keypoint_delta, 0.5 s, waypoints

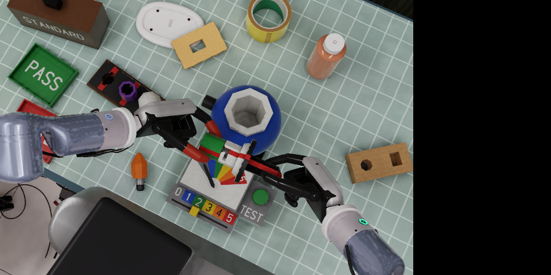R 97 814 132, -90 0 43, 30 72 63, 25, tips -12 73 144, -28 113 143, -27 76 81, -46 83 80, -63 89 75. L 5 813 171, 90 -2 -43, 35 64 68, 52, tips 14 57 146, 28 125 143, 26 80 79, 43 81 74, 61 89 69. Camera 1109, 0 98 22, 100 0 0

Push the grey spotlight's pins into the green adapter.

R500500500507518516492481485i500499500 L378528560454592469436616445t500499500i500501500
